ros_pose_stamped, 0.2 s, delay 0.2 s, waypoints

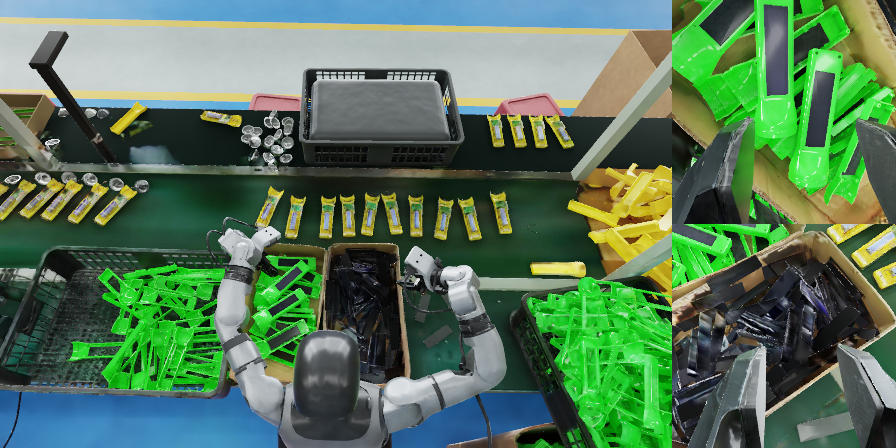R 314 -169 257, 36 61 -71, 86 -51 -1, 39. L 354 189 186, 4 -36 -93, -66 -71 25, 54. Camera -97 0 1197, 51 1 -86, 3 -100 1
right_pose: {position: {x: 0.3137, y: -0.1690, z: 0.2570}, orientation: {x: -0.805, y: -0.455, z: -0.329, w: 0.193}}
right_gripper: {position: 0.0388}
left_pose: {position: {x: 0.3539, y: 0.1886, z: 0.1865}, orientation: {x: 0.922, y: -0.340, z: 0.085, w: 0.166}}
left_gripper: {position: 0.0536}

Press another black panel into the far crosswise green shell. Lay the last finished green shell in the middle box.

finished: true
